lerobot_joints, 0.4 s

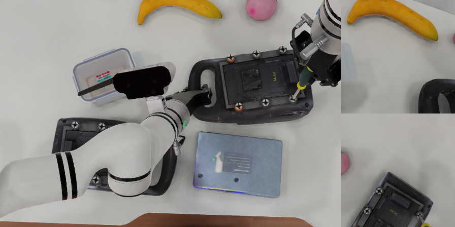R joints 65 104 -88 -76 -140 -123 269, 367 -161 227, 3 -6 -100, -77 -64 1, 19. L joints -43 -111 153 77 -3 -49 255, 398 14 43, 58 -26 -77, 2 -94 34, 34. Camera 139 9 800, 27 7 -96, 2 -100 -7
{"right_j1.pos": 65.0, "right_j2.pos": 104.1, "right_j3.pos": -88.1, "right_j4.pos": -75.8, "right_j5.pos": -140.1, "right_j6.pos": -122.8, "right_j7.pos": 268.7, "right_grip.pos": 30, "left_j1.pos": -43.1, "left_j2.pos": -111.2, "left_j3.pos": 153.1, "left_j4.pos": 77.3, "left_j5.pos": -3.5, "left_j6.pos": -48.6, "left_j7.pos": 254.8, "left_grip.pos": 53}

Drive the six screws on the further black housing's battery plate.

{"right_j1.pos": 67.2, "right_j2.pos": 106.4, "right_j3.pos": -84.5, "right_j4.pos": -74.2, "right_j5.pos": -144.8, "right_j6.pos": -125.7, "right_j7.pos": 306.0, "right_grip.pos": 0, "left_j1.pos": -43.1, "left_j2.pos": -111.2, "left_j3.pos": 153.1, "left_j4.pos": 77.3, "left_j5.pos": -3.5, "left_j6.pos": -48.6, "left_j7.pos": 254.8, "left_grip.pos": 0}
